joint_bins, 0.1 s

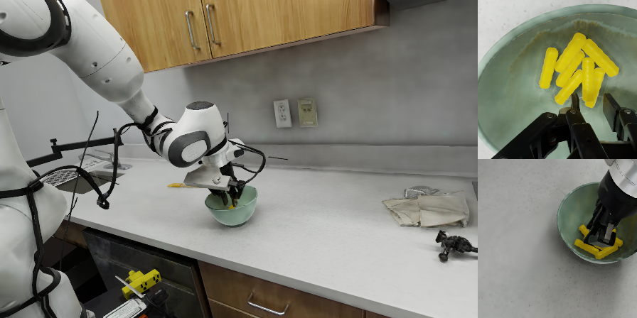R joints -32 5 47 -145 15 162 -28, 500 153 60, 19 21 -96, -50 86 9, 30. Camera 118 -556 467, 50 80 -32, 80 -57 -17

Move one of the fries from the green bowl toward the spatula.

128 128 128 128 128 128 128 87
